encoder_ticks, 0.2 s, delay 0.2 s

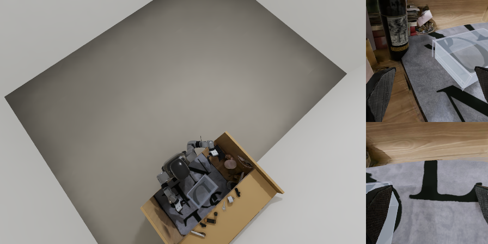R joints -6 -8 -11 -35 19 48 6, 332 -158 138, 95 16 -26, 13 -98 -14, 82. L joints 15 18 74 -37 -21 46 -83, 166 283 192, 90 -36 -25, -35 -93 7, 82. Camera 28 34 1730, -21 15 -97, 59 80 0
1984,1959,1925,1653,2265,2590,2118,82,2224,2255,2886,1632,1811,2571,1106,82

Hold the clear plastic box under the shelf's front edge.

1958,1933,2058,1579,2424,2702,1836,82,2224,2255,2886,1632,1811,2571,1106,82
